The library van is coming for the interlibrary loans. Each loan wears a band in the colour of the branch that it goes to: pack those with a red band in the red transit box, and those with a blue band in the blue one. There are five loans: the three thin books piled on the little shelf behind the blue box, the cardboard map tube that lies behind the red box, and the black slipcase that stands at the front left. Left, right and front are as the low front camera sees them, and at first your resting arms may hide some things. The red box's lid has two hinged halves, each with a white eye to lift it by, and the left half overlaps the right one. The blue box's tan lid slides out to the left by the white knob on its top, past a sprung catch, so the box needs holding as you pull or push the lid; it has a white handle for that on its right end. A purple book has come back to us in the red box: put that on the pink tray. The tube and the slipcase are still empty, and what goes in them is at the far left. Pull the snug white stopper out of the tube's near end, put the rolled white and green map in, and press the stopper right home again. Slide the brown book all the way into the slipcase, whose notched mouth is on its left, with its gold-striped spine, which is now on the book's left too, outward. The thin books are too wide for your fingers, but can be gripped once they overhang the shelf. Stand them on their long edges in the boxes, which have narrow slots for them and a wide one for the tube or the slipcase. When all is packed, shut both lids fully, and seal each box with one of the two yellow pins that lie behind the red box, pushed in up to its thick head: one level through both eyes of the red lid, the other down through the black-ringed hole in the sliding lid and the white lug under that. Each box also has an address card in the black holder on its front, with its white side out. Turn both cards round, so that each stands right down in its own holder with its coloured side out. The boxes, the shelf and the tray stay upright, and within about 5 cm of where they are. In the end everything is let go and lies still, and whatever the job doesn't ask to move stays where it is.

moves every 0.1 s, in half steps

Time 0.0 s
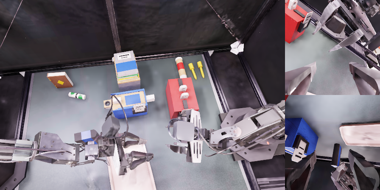C564 R520653286429569515495516401054 L506647276594532513470556577054

R517462503 L475464489498504498500
R534424506 L449428480498506498500
R544394504 L434396474497508496500
R544386497494500501500 L427390472497510496500
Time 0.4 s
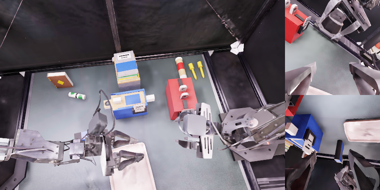C564 R526642288430570517495518402054 L497637274594533511471558577054

R551390508493498493483 L416402480498508502473
R555396520491496485483 L407412492502508508473
R553414530488496480490 L407446506504504518485
R548432535487498478500 L413476523507502525500
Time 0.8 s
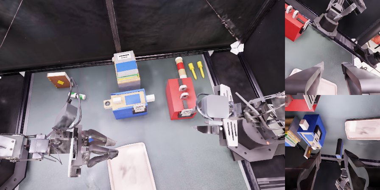C564 R535627292436576512501517401037 L483624272593537507472557577028

R539444533488498480500 L426494527505500526500
R534454530488496480500 L428504529501500526500
R533460532487496478500 L429508532497496527500
R529462533490496480500 L431510534499494527500
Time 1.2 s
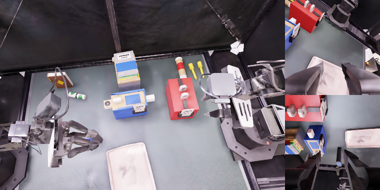C564 R544620300450586506506511401037 L468624279584553509461548578028

R529466531490496480500 L434510536503494528500
R529466531489496478500 L431512540503494528500
R529466533489496478500 L431510544505494527500
R529466535491496477500 L431508544505494527500
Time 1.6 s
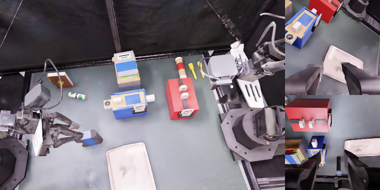C564 R550615306464593501511505401037 L455627285573567513450539577028

R529468535491494477500 L433506542503494528500
R529468533491494477500 L434502540503494526500
R514476522494496489500 L435498541505494526500
R502484508 L432498540503496528500
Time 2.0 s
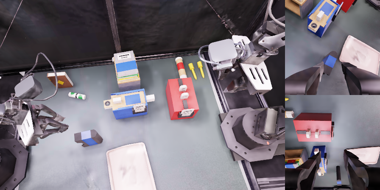C564 R556612312475597497513500401037 L442630292559579517441528575028

R494488499 L436498539503496526500
R494490499 L434496538503496526500
R492492500 L431498534502498528500
R492492500 L433498532501500526500
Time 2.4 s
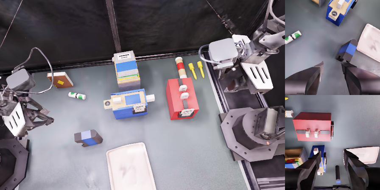C564 R555611312475597496514499401037 L428631297544588518435517575028

R494494499 L432498530499502527500
R496496499 L434498527497502527500
L440498524497502525500
L461496518499502516500
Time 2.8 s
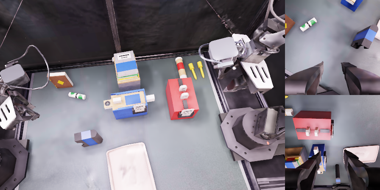C564 R555611312474597496514500401037 L416633301529594516434507575028

L469496516498504513500
L474496513498506513500
L474496513498504511500
L480496512498504511500
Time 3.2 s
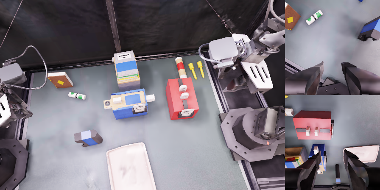C564 R555611312474596496514500401037 L410633302523596514436504577028

L484496513500502508500
L488494513499502506500
L490496510499502506500
L488496511499502506500
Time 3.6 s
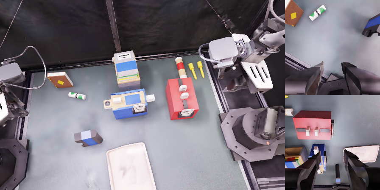C564 R555611312474596496514500401037 L407633303519597513437501578028

L490496510499504506500
L494496509
L500494508
L505494507
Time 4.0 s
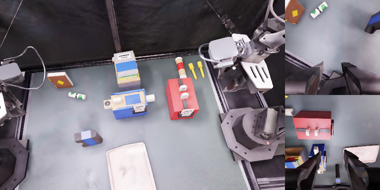C564 R555611312474596496514500401037 L405634304517598513438500579028

L505494507
L505492507
L505494507
L505496505
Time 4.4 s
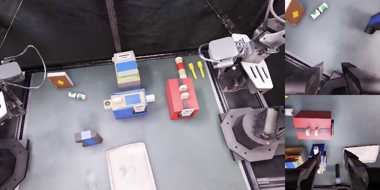C564 R555611312474596496514500401037 L406633304517598513438500579028

L503498504
hold
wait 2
R475514509499500504500 L528502507502504498500
R451530518500498508500 L556504513503510493500
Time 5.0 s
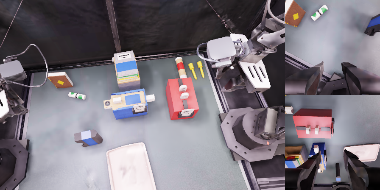C564 R552611312472596496515500401037 L408633306517598513439500579028

R437544523498498509500 L575506516504516491500
R456536517497500507500 L557504509502512491500
R457536519497500507500 L559504509502512491500
R449540520498500509500 L568504513504514491500
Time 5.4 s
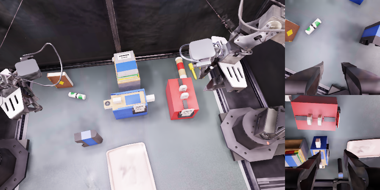C564 R542617316467594494516500401037 L419634308522597513445501583028

R440546524498500511500 L578504513504518489500
R458534516499500506500 L559502509504512491500
R458534516500500508500 L559500509504512491500
R449540518498498509500 L567500511504514489500
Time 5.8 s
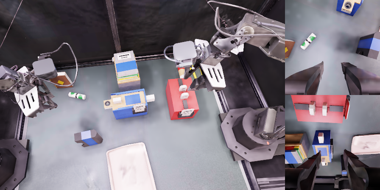C564 R534623319463593494517500401037 L428636311527595513451502587028

R439546522498498511500 L578502513504516487500
R458534516498500509500 L556500507504512491500
R458532516498500509500 L558500507504512491500
R451538520498500509500 L569500509504514489500
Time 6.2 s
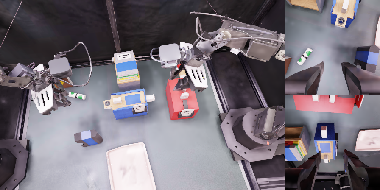C564 R522630322457590492518500402037 L440637314533593513459502591028

R440542524498500511500 L580500513504516489500
R459530518500500508500 L558498507504512491500
R464536513500500508500 L558498507504512489500
R462546512500500508500 L569498509504514487500
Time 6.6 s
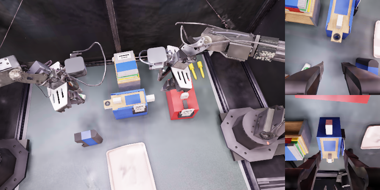C564 R513637325453588491519500402037 L451638317538592512467502594028

R458560512500500508500 L580496511506516487500
R473544509 L558494505504512489500
R482550502 L558496505504512491500
R485562497 L567502507504512489500
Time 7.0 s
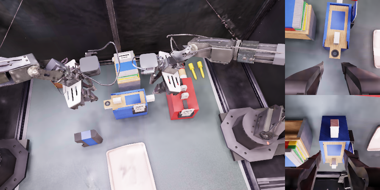C564 R508645327450586491519500402037 L460639319543590511473501596028

R484570493 L573504506504514489500
R490554490 L558498503502512489500
R496526491 L543506500502506491500
R502508491 L532512498501504494500
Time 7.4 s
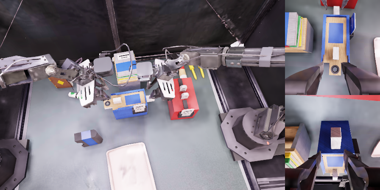C564 R505655327450586491518500402037 L470643322547588509479501598028

R505500493 L529514494
R505498493 L526510495
R505498493 L521504494
R505498495 L519502492
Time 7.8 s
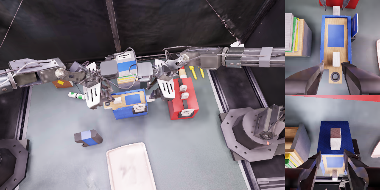C564 R505656327451586491518500402037 L474648322547588509480501598028

R505496495 L517500493503502495500
R503494495 L517498493503502495500
R502494498 L515498493
R500496498 L515496491
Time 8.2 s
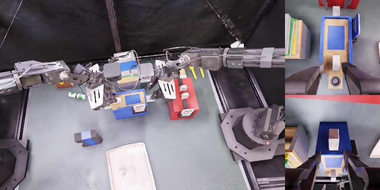C564 R506656326450586491519500402037 L475650323547588509480501598028

L511492494
L511488492
L509484492
L506484491
L506484491
L506484491
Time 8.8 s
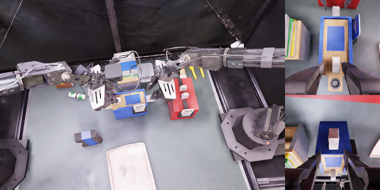C564 R506655326450586491519500402037 L476651322547588509480501598028

L505486493
L503486495
L502488500
L500492500
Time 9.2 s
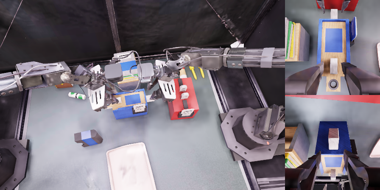C564 R506655326450586491519500402037 L477649322549587509481500598028

hold
hold
hold
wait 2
R502516500 L500512498
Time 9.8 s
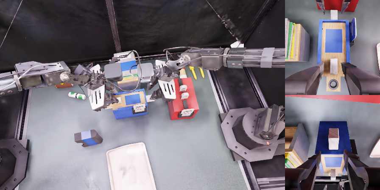C564 R506655326450586491519500402037 L477649322549587509481500598028

R502528500 L502522498500502498500
R502534500498500498500 L503526495
R504534499 L499532494
R504530499 L495534495
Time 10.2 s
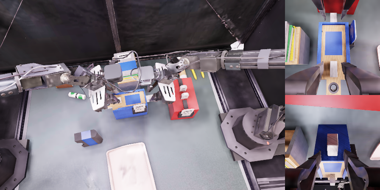C564 R506659326450586490519500402037 L478650322552585510482500598028

R502528502 L495536495
R502528502 L495536497
R503528504 L493536497
R504526501 L493536495
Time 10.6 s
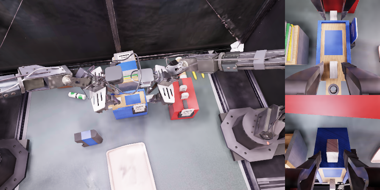C564 R506663326450586490519500402037 L478652322552585510482500598028

R505524503 L493534495
R503518504 L493528497
R503512504 L493526495
R505510503 L493522497
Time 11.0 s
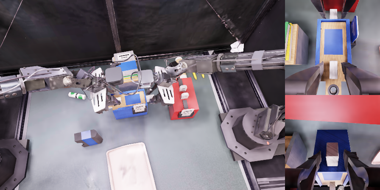C564 R506664325450586490519500402037 L478653322552585510482500598028

R503510504 L493524497
R503510504 L493524497
R505510503 L493522497
R503506504 L493516497
R502504502 L496510499
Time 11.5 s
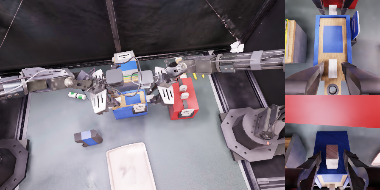C564 R506665325450586490519499402037 L478656321550586509482500598028

L498506500
hold
hold
hold
hold
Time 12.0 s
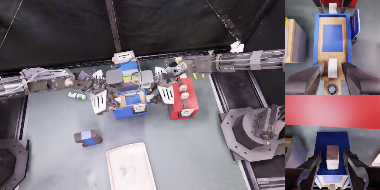C564 R506665326450586490519499402037 L478656321550586509482501598028

R500500500500502500472 L500500500500500500479
R500502500500502500472 L500500500500500500479
R500500500500500500485 L500500500500500500489
R500500500500502500492 L500500500500500500494
